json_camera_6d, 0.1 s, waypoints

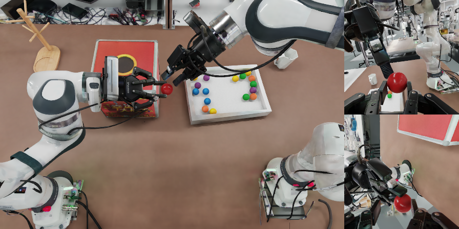R -2 -104 609, -72 58 37, 57 18 80, 53. L -30 -75 632, 97 -1 23, 6 97 -22, 34. Camera 1027, 2 -38 -92
{"right": {"position": [-0.002, -0.104, 0.609], "rotation": [-0.399, -0.792, 0.461, 0.565, 0.183, 0.804], "gripper": 0.053}, "left": {"position": [-0.030, -0.075, 0.632], "rotation": [0.222, -0.230, -0.948, 0.063, 0.973, -0.222], "gripper": 0.034}}

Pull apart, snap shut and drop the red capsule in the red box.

{"right": {"position": [0.035, -0.094, 0.619], "rotation": [-0.272, -0.907, 0.321, 0.223, 0.266, 0.938], "gripper": 0.052}, "left": {"position": [-0.030, -0.075, 0.632], "rotation": [0.219, -0.227, -0.949, 0.064, 0.974, -0.218], "gripper": 0.000}}
